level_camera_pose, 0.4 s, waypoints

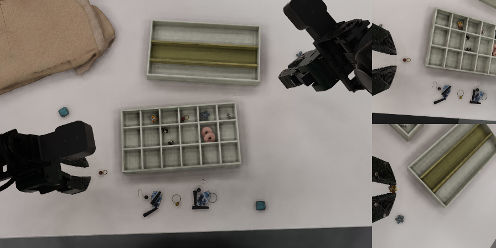R 200 880 344, -24 93 27, 73 -1 68, 14. L -189 895 151, 34 94 7, 22 -1 -98, 20. Camera 943, 0 97 26, 100 0 0
R550720336476593527573499568014 L453724288534594507522499402020

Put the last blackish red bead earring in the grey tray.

R534719331471591528571501571000 L454725288534594507522499402021
